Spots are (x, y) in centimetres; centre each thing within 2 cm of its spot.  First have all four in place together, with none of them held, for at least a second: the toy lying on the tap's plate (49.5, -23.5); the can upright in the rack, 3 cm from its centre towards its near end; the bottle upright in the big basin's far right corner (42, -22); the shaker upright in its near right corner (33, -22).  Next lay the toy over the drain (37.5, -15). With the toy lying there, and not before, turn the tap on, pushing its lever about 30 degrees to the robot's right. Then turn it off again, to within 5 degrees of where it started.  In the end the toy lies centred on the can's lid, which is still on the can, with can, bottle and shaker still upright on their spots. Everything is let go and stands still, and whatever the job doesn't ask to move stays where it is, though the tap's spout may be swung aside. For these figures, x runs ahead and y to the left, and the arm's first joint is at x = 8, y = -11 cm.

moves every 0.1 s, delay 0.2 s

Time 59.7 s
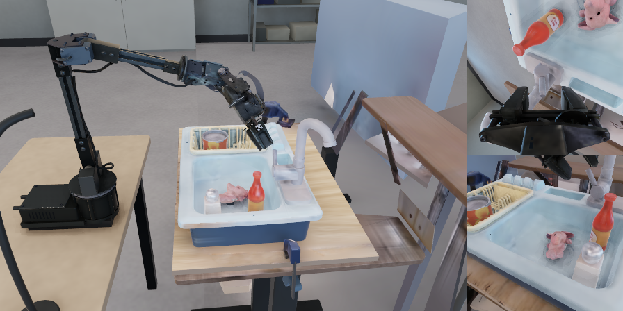C531 R515595414555573459491553584040

R506501490496501499500
R506500489496501498500
R506500490497500498500
R506501490497501498500
R506501491496501498500
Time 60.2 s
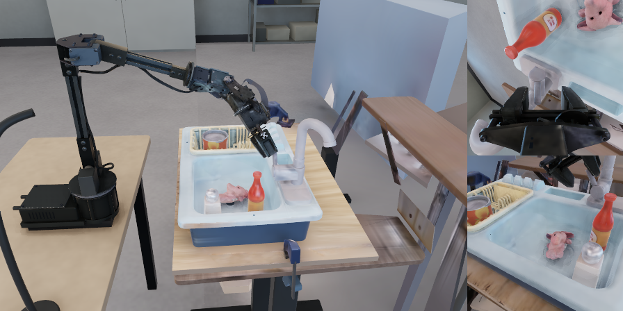C531 R518599413554573460490554584040

R504500492496500499500
R503497493497500499500
R502496493497500499500
R502496493497500499500
R502496494497500498500
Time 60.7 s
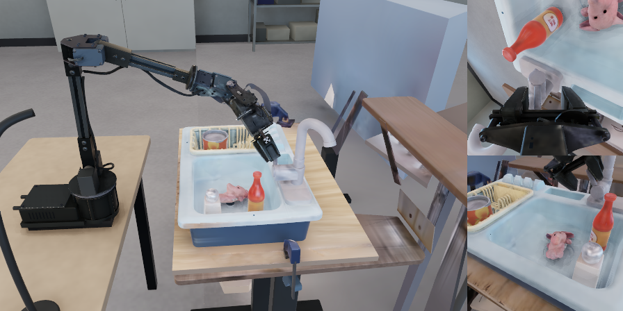C531 R519601412554573459491554584040

R502496494497501498500
R502496495
R501498497
R501498498
hold
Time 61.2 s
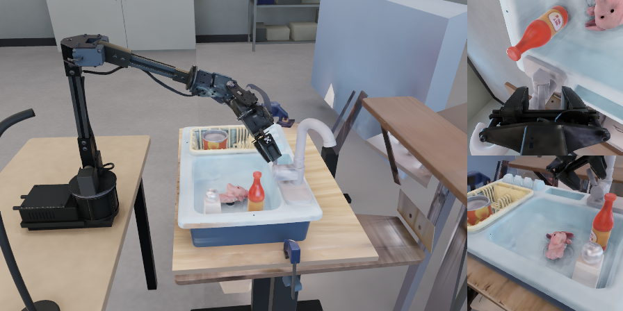C531 R519600410555572458491556583040

hold
hold
hold
R500500500500500501460
R500500500500500500460
